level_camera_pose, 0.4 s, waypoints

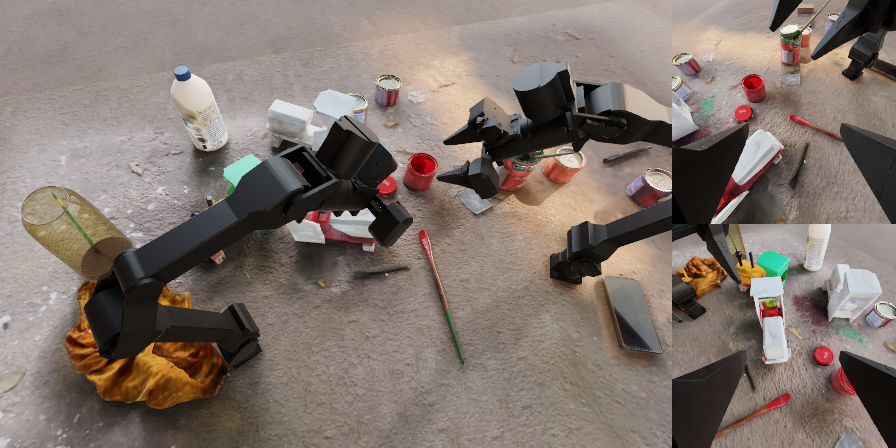R 204 501 442, -74 64 21, 28 1 96, 86. L 84 505 365, 62 65 44, 57 1 -82, 86. Camera 784, 0 86 52, 100 0 0
R551625360426564521528501596086 L521626341562565544557501418086

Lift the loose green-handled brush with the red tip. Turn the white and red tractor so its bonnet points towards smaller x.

R550627359427566520531505595086
